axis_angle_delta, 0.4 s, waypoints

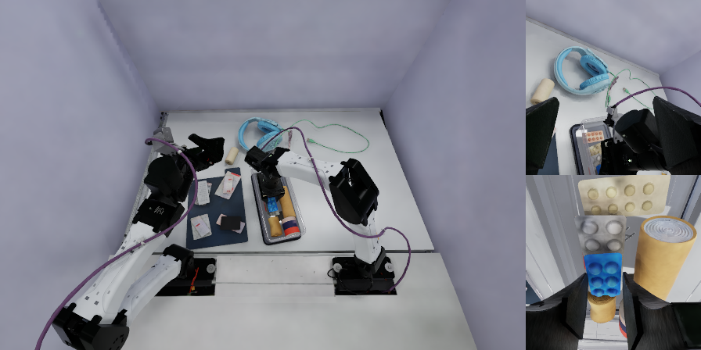R 249 6 48, 11 4 -99, 21 -98 -2, 35. L 304 200 320, 98 -17 -1, -13 -77 62, 96. Camera -114 37 846, 51 0 -86, 0 -100 0

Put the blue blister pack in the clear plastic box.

right position: -0.1 0.2 -1.3; rotation: 0.52 -0.34 -0.78 0.5; gripper: 2.2
left position: 0.0 0.0 0.0; rotation: -0.16 -0.84 -0.52 0.1
